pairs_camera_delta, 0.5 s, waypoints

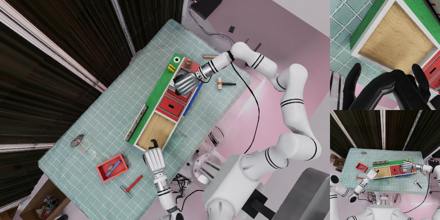R 77 -121 957, -6 4 100, -68 72 -7, 35, tips -24 90 124, -43 117 151, -31 77 82, -45 76 74, -65 69 67. L -53 198 939, 13 -21 97, -19 -96 -19, 84, tips 26 78 135, 43 149 147, 39 79 96, 49 70 65, 58 73 48. Camera 1123, -1 -15 -99

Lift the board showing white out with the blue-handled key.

R: position x=+0 y=+3 z=+19 rotation rx=-0.1 ry=+0.2 rz=+0.3 grip=-35 thumb thumb_x=+0 thumb_y=+0 thumb_z=+0 index index_x=+0 index_y=-1 index_z=+0 little little_x=+0 little_y=+0 little_z=+0 | L: position x=+0 y=+0 z=+0 grip=+5 thumb thumb_x=+0 thumb_y=+1 thumb_z=+0 index index_x=+0 index_y=+0 index_z=+0 ring ring_x=+0 ring_y=+0 ring_z=+0
